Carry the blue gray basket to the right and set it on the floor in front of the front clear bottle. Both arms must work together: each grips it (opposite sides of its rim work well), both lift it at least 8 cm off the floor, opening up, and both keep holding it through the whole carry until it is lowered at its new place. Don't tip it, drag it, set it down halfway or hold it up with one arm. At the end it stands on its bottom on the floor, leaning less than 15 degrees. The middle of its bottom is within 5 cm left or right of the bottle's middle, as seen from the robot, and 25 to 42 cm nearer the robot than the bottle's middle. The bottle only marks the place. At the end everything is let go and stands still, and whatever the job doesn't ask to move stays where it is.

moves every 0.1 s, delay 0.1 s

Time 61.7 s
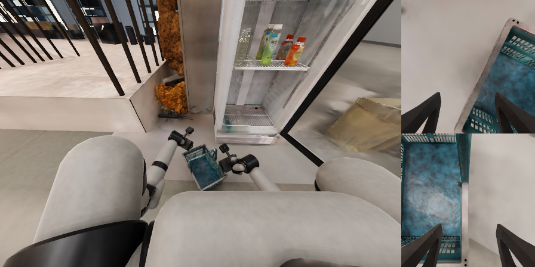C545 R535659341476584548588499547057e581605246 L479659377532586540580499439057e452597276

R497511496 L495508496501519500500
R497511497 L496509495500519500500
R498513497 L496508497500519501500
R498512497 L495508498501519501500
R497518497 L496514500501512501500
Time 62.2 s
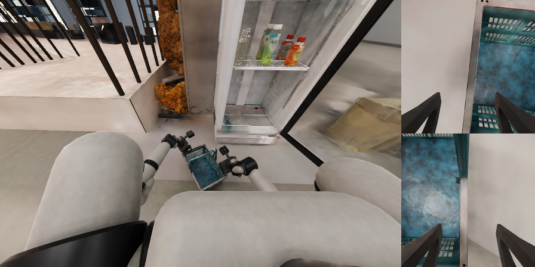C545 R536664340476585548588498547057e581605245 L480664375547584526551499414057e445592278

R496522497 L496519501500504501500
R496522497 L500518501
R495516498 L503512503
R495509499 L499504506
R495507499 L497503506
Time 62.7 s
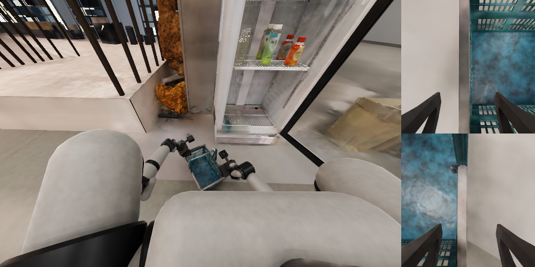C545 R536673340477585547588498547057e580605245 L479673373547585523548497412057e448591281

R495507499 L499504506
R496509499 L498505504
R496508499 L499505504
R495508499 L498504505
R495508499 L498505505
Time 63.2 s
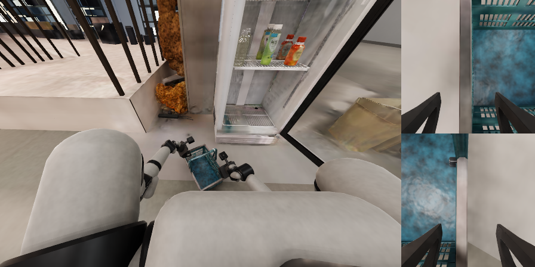C545 R536677340477585547588498547057e579606245 L479677373547585523548497412057e450591282

R495506499 L499502505
R496502500500499501460 L499499505501500501460
R495500500500499501460 L498499504501500501460
R496500500500499500460 L498499504501499501460
R496500500500500500477 L498498504501499501477
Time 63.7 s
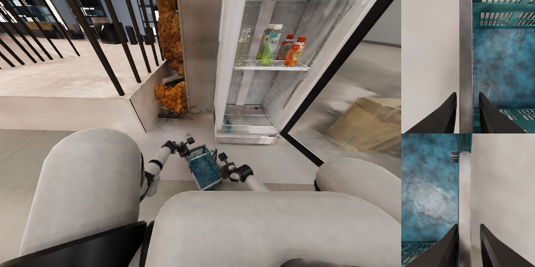C545 R535678339476585547588499547013e578606246 L479678373547585524548498412013e451591283

R498500500501500500488 L497498503501500501487
R497500501501500500488 L497499502501500501487
R498500501500500500488 L499499502501500500487
L500499502
R499502499
hold
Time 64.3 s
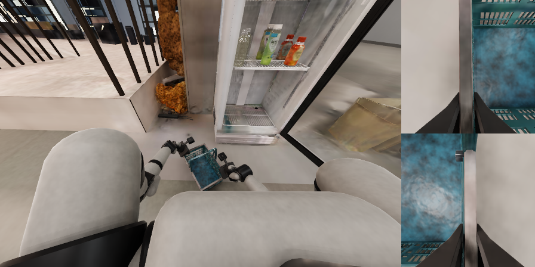C545 R535678340475585547588499547013e578606246 L479677374547585524548499412013e451591283

R500502499
R500502499
R500502499
R500502499
R500502499
R500502499
R500502499
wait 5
R500493499 L500493500
R500484500 L500485500
R501470501 L500471501
R501462500 L499464499
R504454500 L501456500
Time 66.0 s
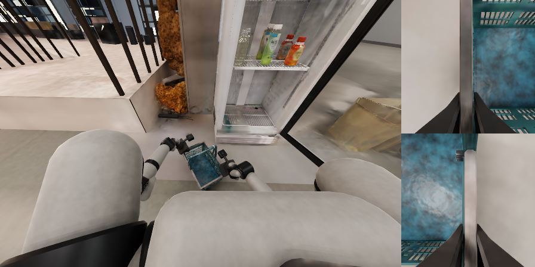C545 R534667340475584547588499548013e580605245 L478666375547585525548500412013e445590280

R506451500 L502453499
R509457501 L505459500
R510463502 L506465502
R508479502 L503481501
R503492501 L500493502
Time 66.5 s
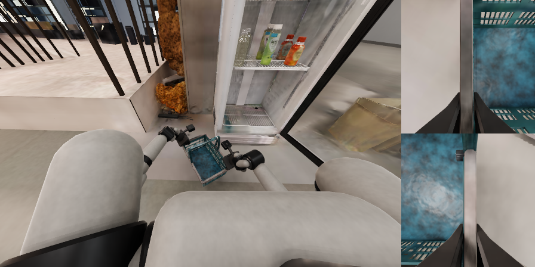C545 R537648340476584548588499547013e582604246 L481647375547584526548500412013e438587278

L499502499
L499503499
L498503499
L498503499
L499502499
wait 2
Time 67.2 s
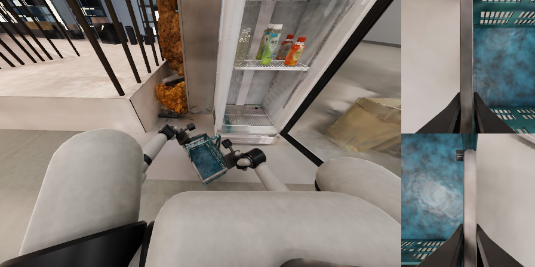C545 R537648340476585547588499547012e584603246 L481647375547585525548500412013e439587278

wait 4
R510501505501497500490 L507501500499498501490
R520501509501495500490 L515501499499496500490
R533501514501494499490 L522500501501493500490
R536500517501494498490 L526500501502493500490
R532502513500495498490 L523501500501494500490
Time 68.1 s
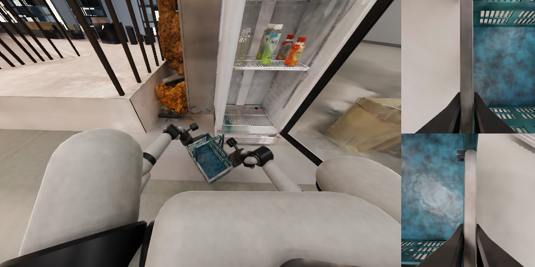C545 R547647344471584545584500554012e593598248 L489647374545585527554498416013e442589279

R531503512500494499490e528478510 L523502499501494500490
R535503514501493499490e529474510 L526501499501493501490
R539501516500493498490 L529500500501493500490
R526501511500496498490 L519500501501495500490
R526501511501496499490 L521500500501495500490
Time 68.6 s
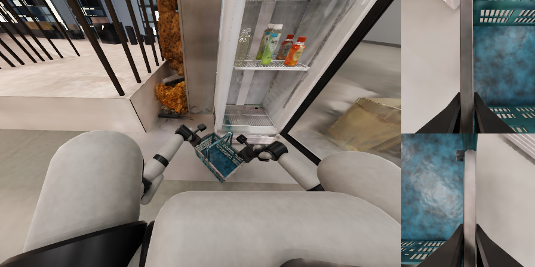C545 R561647350467585542578500563012e604587252 L500647374542585531563498422013e451593280

R531502514501494500490 L525501498501494500490
R539503515500493498490 L530499499502492500490
R526501511500495498490 L521499500502495499490
R526500512501495498490 L522499501501495499490
R531502515501493499490 L526501499501494500490
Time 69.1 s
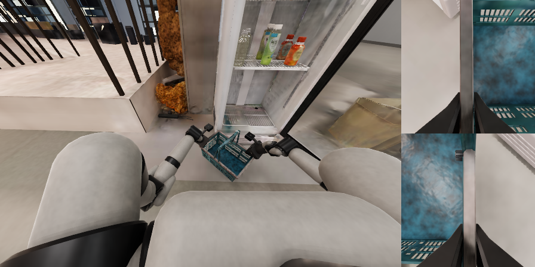C545 R573648355462584538571501570012e610580256 L510647373538586536570499429013e460596280

R539504516501493498490 L533501498501492500490
R526503510501496498490 L521501499501495499490
R521513508500496498490 L517512499500496499490
R521524510501495499490 L518524499500495500490
R524529509500496498490 L520527498500495499490
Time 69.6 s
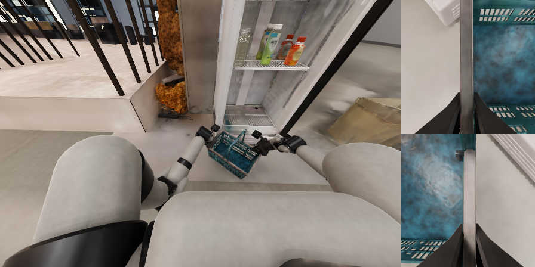C545 R586652360458584535564500577012e610578260 L521651372534585539576500436013e470599279

R513531506500498498490 L511530498500497499490
R505534504 L503534500
R502534502 L501533500
R502524501 L501521500
R501519502 L501517500
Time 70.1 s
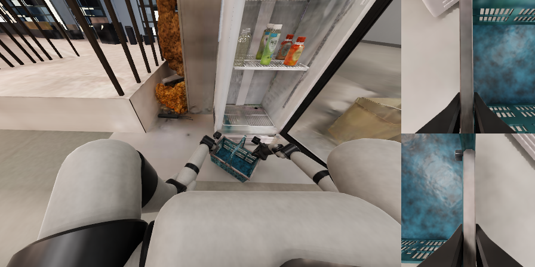C545 R589667360458585533563502577012e604583264 L524667371533586539578499437013e477600278

R502516504 L502516502
R502518502 L502516501
R502516500 L501514500
R502512502 L501511501
R502507502 L502505501
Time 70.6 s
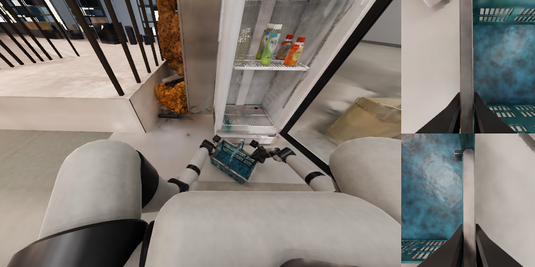C545 R589674361458584533563501577012e600586267 L524673371533586540578499437013e479600279

R502506502 L501504502
R502507502 L501506501
R502509502 L501507502
R502509502 L501507502
R502509502 L502506502
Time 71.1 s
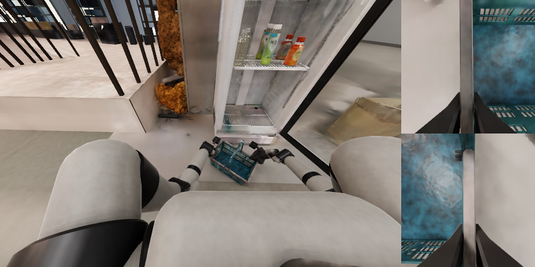C545 R589676361458584533563501578012e598587268 L524676371533586539578498438013e480599279

R503507501 L502504501
R503504501 L502502501
R503504500 L502502500
R503504500 L502501500
R503504500 L502501500
R503504500 L502502500
R503504500 L502501500
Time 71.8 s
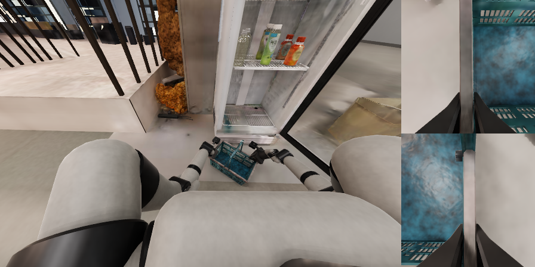C545 R589677362458584533563501578012e597587269 L524677372533585540578499438013e481599280

R502504500
R502504500501499498533 L501501500501500500532
R502504500501499498533 L500502499500500500532
R501503499500500499527 L500502498499500500527
R499501500500500500507 L499502498499500500507
